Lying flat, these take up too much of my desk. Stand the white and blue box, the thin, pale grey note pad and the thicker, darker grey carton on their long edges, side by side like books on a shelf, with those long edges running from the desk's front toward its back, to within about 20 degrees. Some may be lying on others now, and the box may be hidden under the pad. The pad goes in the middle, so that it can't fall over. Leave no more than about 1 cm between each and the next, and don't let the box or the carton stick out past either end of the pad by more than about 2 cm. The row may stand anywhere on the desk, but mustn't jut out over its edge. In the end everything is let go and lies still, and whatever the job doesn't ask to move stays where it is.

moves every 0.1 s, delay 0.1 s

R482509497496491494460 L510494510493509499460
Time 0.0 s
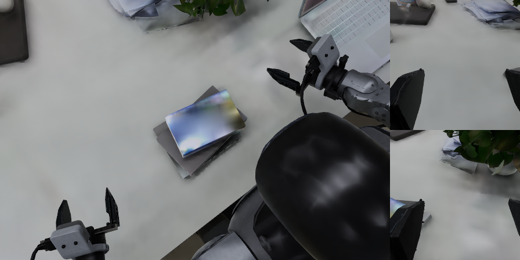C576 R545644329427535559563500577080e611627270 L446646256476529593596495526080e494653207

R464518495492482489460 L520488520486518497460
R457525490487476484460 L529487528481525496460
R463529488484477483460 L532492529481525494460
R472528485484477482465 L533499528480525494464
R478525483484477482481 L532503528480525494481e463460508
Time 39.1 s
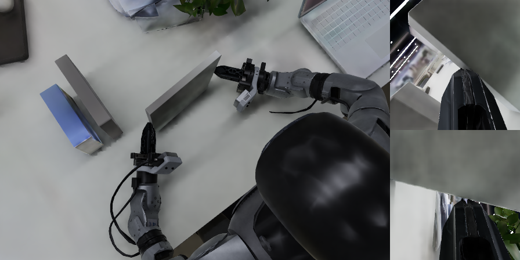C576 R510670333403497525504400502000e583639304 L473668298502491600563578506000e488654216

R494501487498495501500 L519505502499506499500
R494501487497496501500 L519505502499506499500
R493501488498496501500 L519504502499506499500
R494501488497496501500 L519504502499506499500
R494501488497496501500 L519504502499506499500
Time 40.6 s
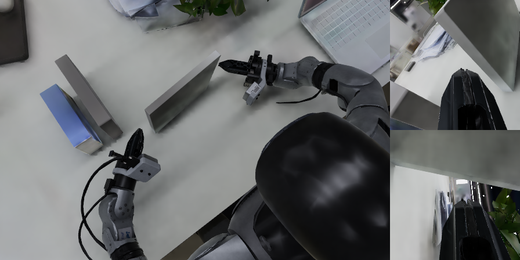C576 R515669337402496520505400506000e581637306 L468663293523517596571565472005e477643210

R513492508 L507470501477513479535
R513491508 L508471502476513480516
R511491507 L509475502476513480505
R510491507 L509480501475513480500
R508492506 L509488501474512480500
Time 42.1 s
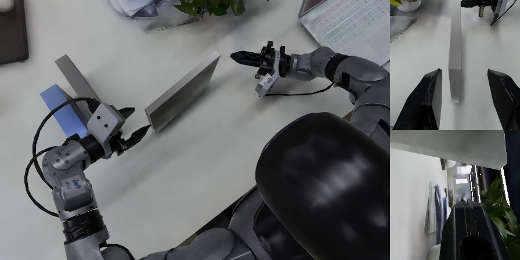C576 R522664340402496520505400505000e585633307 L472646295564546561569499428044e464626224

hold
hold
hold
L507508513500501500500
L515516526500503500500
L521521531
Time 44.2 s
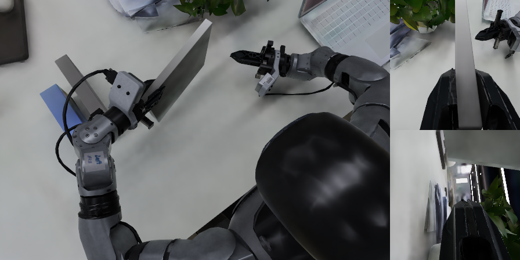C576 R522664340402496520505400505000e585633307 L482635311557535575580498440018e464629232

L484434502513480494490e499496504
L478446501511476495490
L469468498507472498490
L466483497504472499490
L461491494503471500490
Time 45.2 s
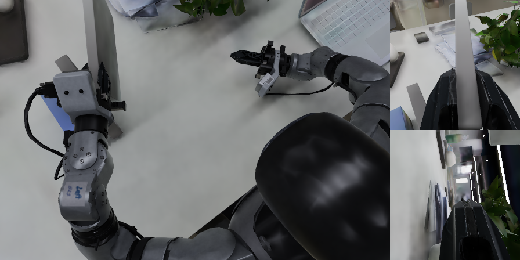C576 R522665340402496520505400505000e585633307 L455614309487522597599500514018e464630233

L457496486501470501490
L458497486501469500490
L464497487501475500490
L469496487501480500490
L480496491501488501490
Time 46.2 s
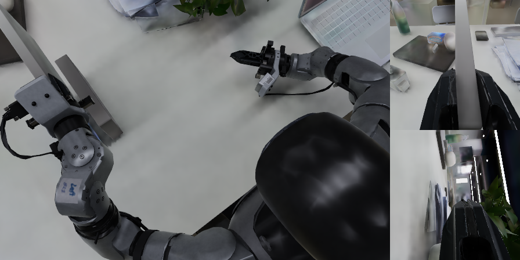C576 R522665340402496520505400505000e585633307 L435614303444522580582501557018e465632236

L498496499
L499497500
hold
hold
hold
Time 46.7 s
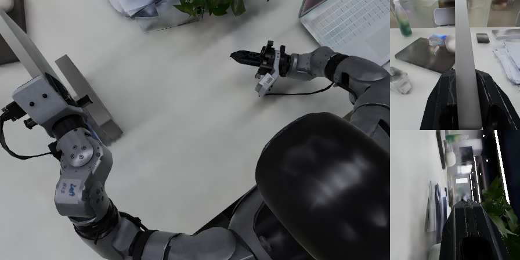C576 R522665340402496520505400505000e585633307 L434613303443520579581500558018e465632236

hold
L500503500
L500506500499500500490
L500509500
L501511500498500499490
L501511500
L501510500498500498490
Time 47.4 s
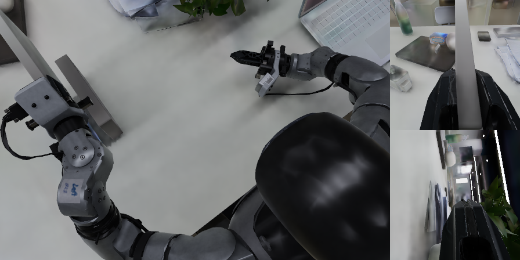C576 R522665340402496520505400505000e585633307 L434615302442521579581501559018e466632235

L502511500
L502512501498501498490
L502513501498501498490
L501510501
L501510501498500498490
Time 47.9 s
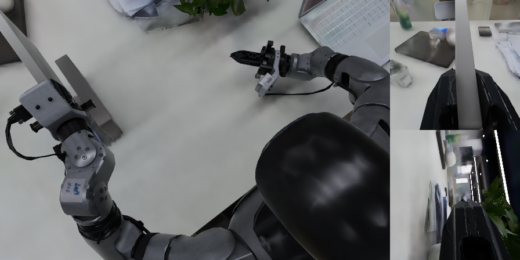C576 R522665340402496520505400505000e585633307 L434619302443524578581501559018e466634234

L502510501
L502511501
L502512500498501498490
L501512500
L502511501498501498490
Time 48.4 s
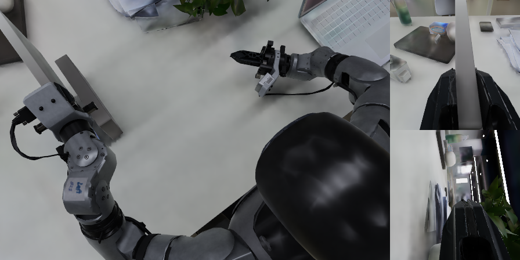C576 R522665340402496520505400505000e585633307 L434623302443527578581501559018e467635234

L501511501
L502511501
L501510500
L501509500499500498490
L502508501
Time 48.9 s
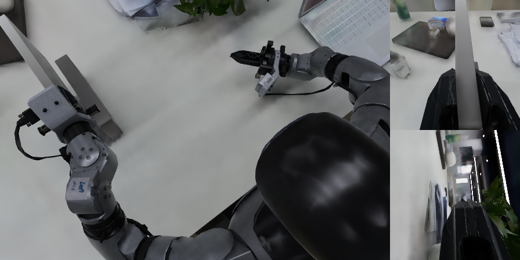C576 R522665340402496520505400505000e585633307 L434626302443529577581501559018e467636233

L502511501498501498490
L501513500498501498490
L501512500498501498490
L500512499
L501510500498500499490
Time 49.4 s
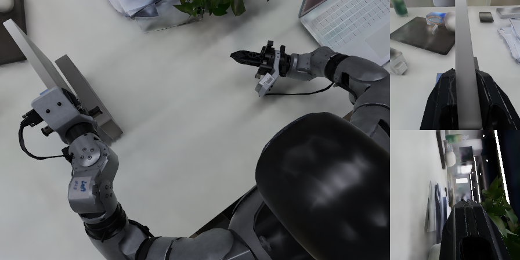C576 R522665340402496520505400505000e585633307 L434630302444531577581501558018e468637232

L501507500
L501504500
L501503500
L501502500
L501502500
L501502500
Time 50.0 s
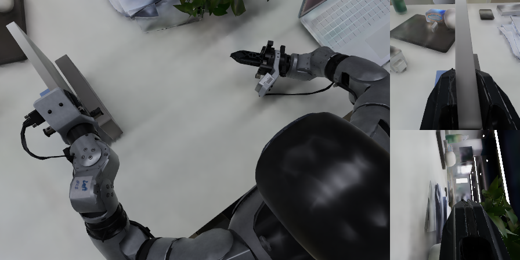C576 R522665340402496520505400505000e585633307 L434631302445533577581501558018e468638232

hold
L501514500498500498490
L501526500496500496490
L500535500495500495490
L500535500495500496490
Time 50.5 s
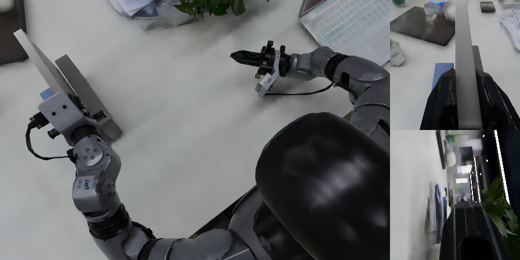C576 R522665340402496520505400505000e585633307 L435637302446537575581501558018e469640231

L499532500495500497490
L500529501495500497490
L500524501496500497490
L500522501497500497490
L500516500
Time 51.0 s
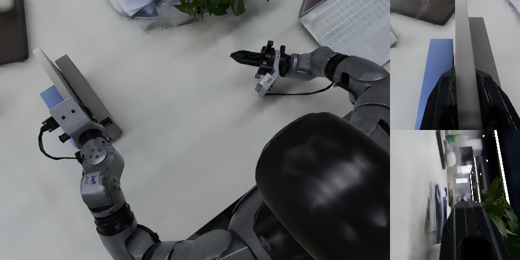C576 R522665340402496520505400505000e585633307 L435651302448546572581501558018e471642230

L500513500498500499490
L500506500
L500503501
hold
hold
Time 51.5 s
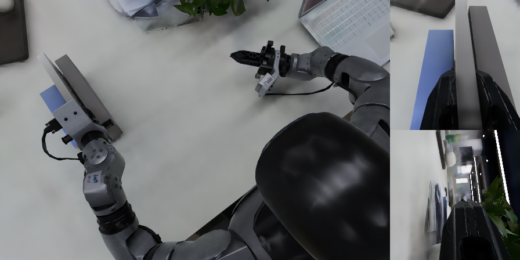C576 R522665340402496520505400505000e585633307 L434654302448548571581500559018e472643229

hold
hold
L501501500500500500514
L501501500500500500511
L501501500500500500509
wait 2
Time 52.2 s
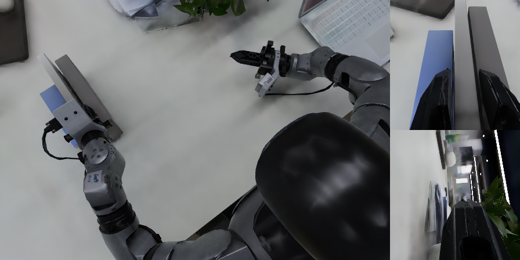C576 R522665340402496520505400505000e585633307 L434654302448547571581500559027e472643229

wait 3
L501495498
L502488496
R500500500500500500540 L506483491501500500506
R500500500500500500540 L509479488504500502506
R500500500500500500540 L514481482507500504511
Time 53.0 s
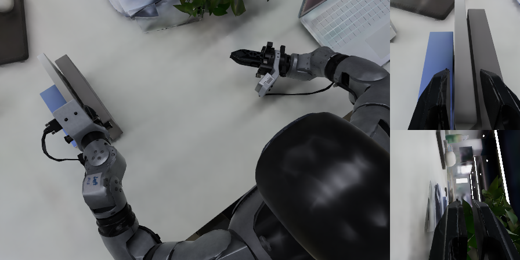C576 R522665340402496520505400505020e585633307 L436651300448547571581501559031e472643228

R500500500500500500540 L517484478508500506509
R500500500500500500537 L518483477510500507505
R500500500500500500522 L518482478511501508500
R500500500500500500507 L518485477511501507500
L518487476510500507500
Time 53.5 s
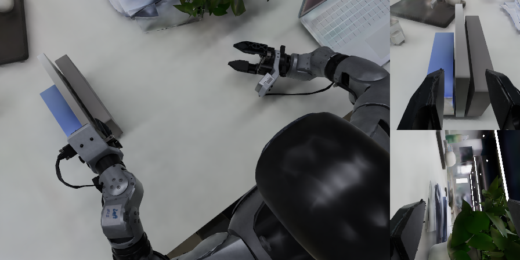C576 R522665340402496520505400505079e585633307 L443647290445536576581501559040e478647216

L518484475507500505539
L519480475504500504539
L513484484502500502526
L507493493501500500507
L502500498
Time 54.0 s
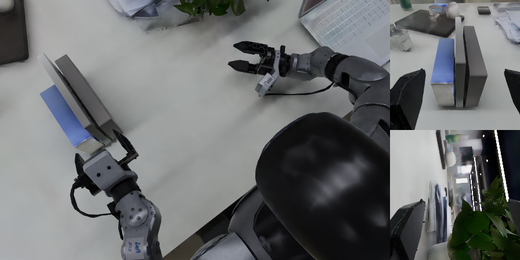C576 R522665340402496520505400505079e585633307 L450641281443526578581501559078e485648206

L501503499
L501504499
L501504499
L500504499
L500503500
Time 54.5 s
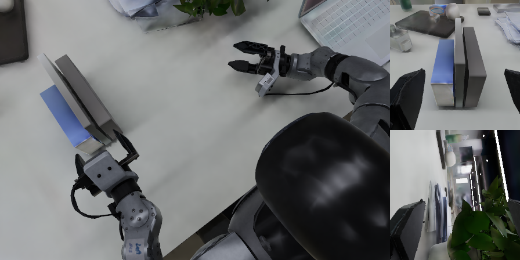C576 R522665340402496520505400505079e585633307 L451641280443526578581501559078e485648206

hold
hold
hold
hold
hold
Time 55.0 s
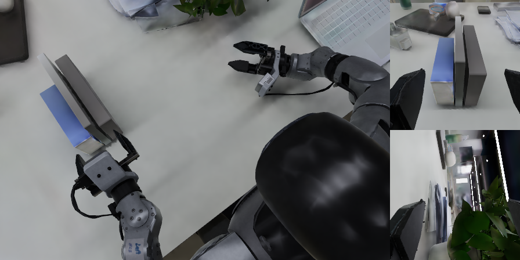C576 R522665340402496520505400505079e585633307 L451641280443526578581500559078e485648206

hold
hold
hold
hold
hold
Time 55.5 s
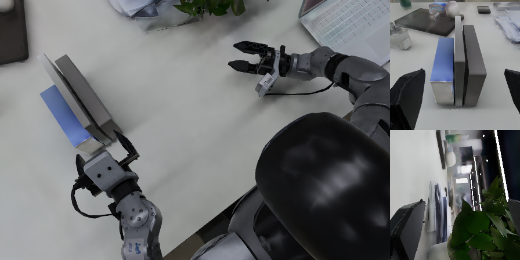C576 R522665340402496520505400505079e585633307 L451641280443527578581500559078e485648206

hold
hold
hold
hold
hold
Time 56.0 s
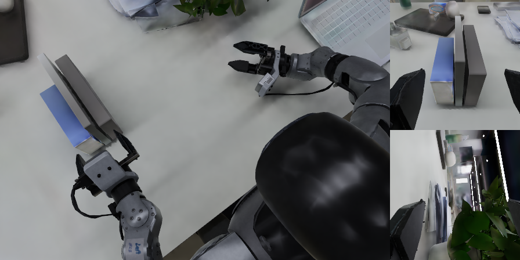C576 R522665340402496520505400505079e585633307 L451641280443527578581500559078e485648206

done
